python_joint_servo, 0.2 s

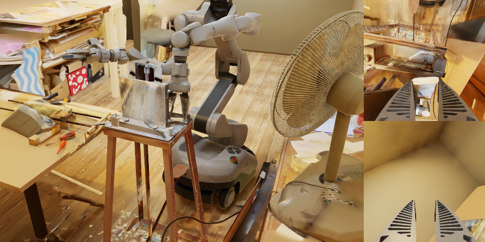R joints -32 5 30 -108 32 -28 4, 746 -454 327, 96 -20 21, -2 -78 -62, 48. L joints -52 11 120 -23 -1 -57 -65, 706 203 142, 26 10 -96, -35 94 1, 60. Base. Camera 1824 1001 825, -73 -51 -46, -57 82 0
right.servo_j([-0.558, 0.090, 0.517, -1.882, 0.557, -0.488, 0.067])
right.gripper.move(0.048)
left.servo_j([-0.910, 0.188, 2.101, -0.401, -0.012, -0.997, -1.138])
left.gripper.move(0.060)
base.move(0.000, 0.000, 0.000)

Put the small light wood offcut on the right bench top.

right.gripper.move(0.049)
left.servo_j([-0.971, 0.266, 2.123, -0.574, -0.019, -0.921, -1.139])
left.gripper.move(0.059)
base.move(0.000, 0.000, 0.001)
